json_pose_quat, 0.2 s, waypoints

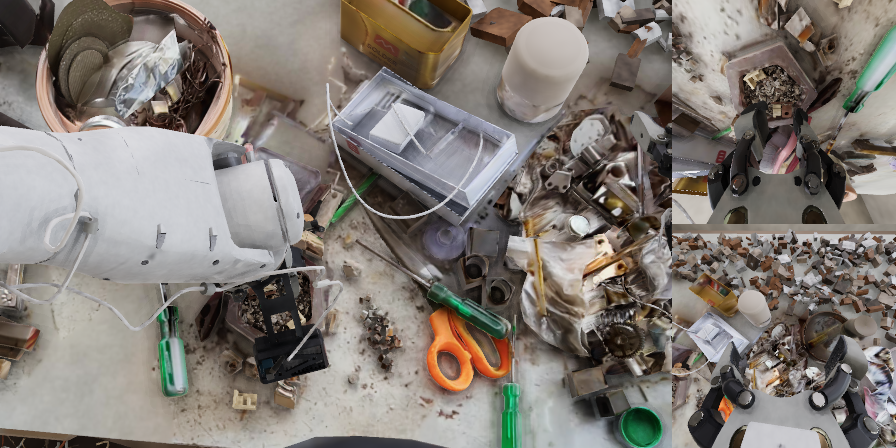R 560 -241 234, 82 14 -55, 16 -99 0, 120. L 369 152 43, -1 0 -100, -45 89 0, 32. Camera 174 27 920, 30 6 -95, 19 -98 0
{"right": {"position": [0.560, -0.241, 0.234], "rotation": [0.039, -0.877, -0.071, -0.473], "gripper": 0.120}, "left": {"position": [0.369, 0.152, 0.043], "rotation": [0.004, 0.233, -0.972, -0.001], "gripper": 0.032}}

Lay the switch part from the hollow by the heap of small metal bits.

{"left": {"position": [0.369, 0.152, 0.039]}}
